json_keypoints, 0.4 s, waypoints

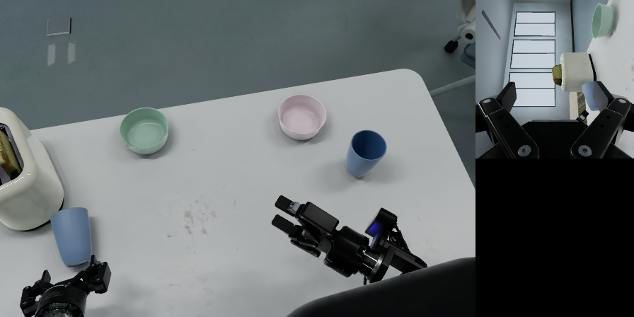R 349 -64 199, 71 71 0, 0 0 -100, 87. L 363 328 81, 74 8 -66, -11 99 0, 87. Camera 87 60 914, 46 -10 -88, -21 -98 0
{"right": {"points": [264.4, -149.0, 199.6, 349.2, -64.0, 253.2, 349.1, -64.0, 145.8]}, "left": {"points": [273.4, 318.5, 160.9, 357.1, 381.0, 81.3, 368.4, 274.8, 81.4]}}

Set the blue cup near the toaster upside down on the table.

{"right": {"points": [264.4, -148.8, 198.5, 349.0, -64.4, 253.2, 349.5, -63.6, 145.8]}, "left": {"points": [278.6, 320.0, 153.9, 362.1, 383.0, 74.3, 373.8, 276.5, 74.5]}}
